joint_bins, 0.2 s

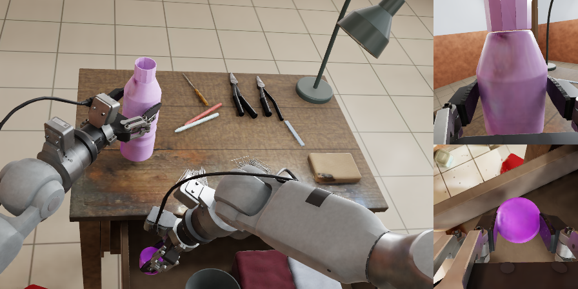R joints 35 75 -90 72 75 -28 -33, 544 110 -54, 4 47 -88, 99 -11 -1, 44. L joints 28 -53 -2 -88 -43 11 1, 753 193 176, 94 -35 -1, -35 -94 -4, 69. Camera -3 1 817, 72 3 -69, 18 -97 15

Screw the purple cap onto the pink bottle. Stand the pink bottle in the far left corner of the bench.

138 123 130 135 129 123 124 0 128 138 130 126 131 124 145 73
